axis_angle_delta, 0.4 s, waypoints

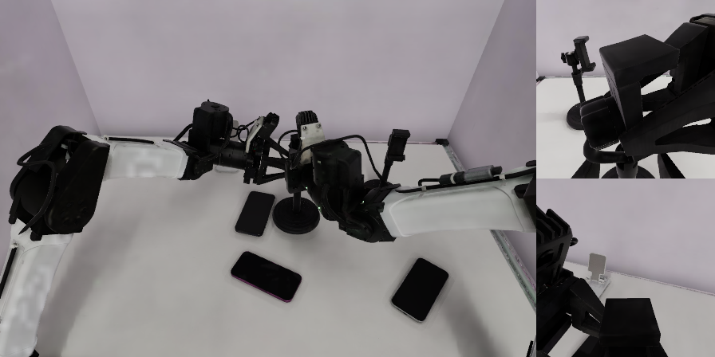R 405 -50 236, 95 28 -16, 29 -96 4, 25. L 410 -33 199, -7 -99 -15, -100 7 2, 43. Camera -170 4 676, 75 1 -67, 2 -100 1

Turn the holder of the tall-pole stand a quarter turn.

right position: 9.1 -3.3 1.5; rotation: 0.02 -0.01 -1.00 13.4; gripper: 0.5
left position: 0.0 5.7 -3.0; rotation: 0.46 0.33 0.82 21.1; gripper: 8.5
